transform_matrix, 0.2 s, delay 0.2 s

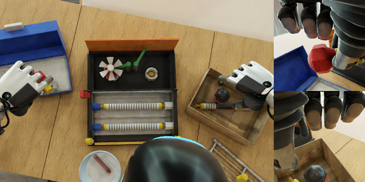R 300 -183 145, -20 19 -96, -75 -66 3, 44, tips -14 -78 138, -14 -135 140, 0 -89 87, 13 -92 84, 29 -94 79. L 240 227 154, 28 -16 -95, 81 -49 32, 17, tips -6 89 141, -8 118 144, 3 86 87, 16 91 87, 32 92 84. Camera 149 27 879, 16 0 -99, 18 -98 3
right matrix: 0.630 -0.749 -0.204 0.300 -0.726 -0.662 0.188 -0.183 -0.276 0.029 -0.961 0.145; gripper: 0.044; thumb: -0.014 -0.078 0.138; index: -0.014 -0.135 0.140; middle: 0.000 -0.089 0.087; ring: 0.013 -0.092 0.084; little: 0.029 -0.094 0.079
left matrix: 0.517 0.810 0.276 0.240 0.856 -0.490 -0.164 0.227 0.003 0.321 -0.947 0.154; gripper: 0.017; thumb: -0.006 0.089 0.141; index: -0.008 0.118 0.144; middle: 0.003 0.086 0.087; ring: 0.016 0.091 0.087; little: 0.032 0.092 0.084

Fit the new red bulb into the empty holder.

right gripper: 0.047; thumb: -0.014 -0.079 0.138
left matrix: 0.802 0.552 0.228 0.227 0.573 -0.819 -0.028 0.181 0.172 0.153 -0.973 0.169; gripper: 0.000
